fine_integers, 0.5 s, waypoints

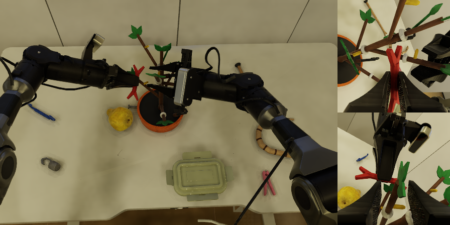R 438 21 260, 32 92 -24, 76 -10 64, 34. L 445 74 233, 11 -90 -41, -39 -42 82, 10. Camera -2 0 855, 50 -2 -86, 1 -100 3
43781,2093,26020,-12566,-18647,-17049,3450,44521,7423,23298,19892,-3336,3725,968

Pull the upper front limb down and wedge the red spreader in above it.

43680,2033,26749,-12490,-18485,-17245,3611,44516,7410,23303,19891,-3335,3722,0
